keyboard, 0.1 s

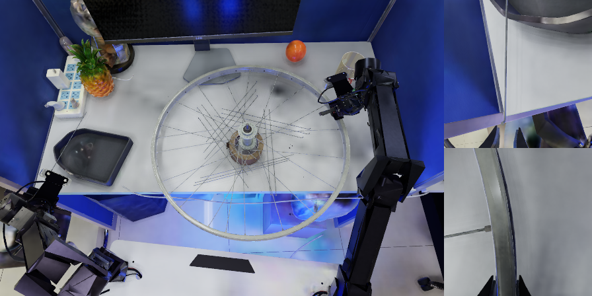R 341 816 486, -10 96 27, 94 0 34, 13. L -551 826 233, -43 65 63, 71 68 -21, 11. Camera 886, -2 91 41, 100 2 0

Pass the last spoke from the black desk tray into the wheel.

R> x13 L> a2 f1 x1
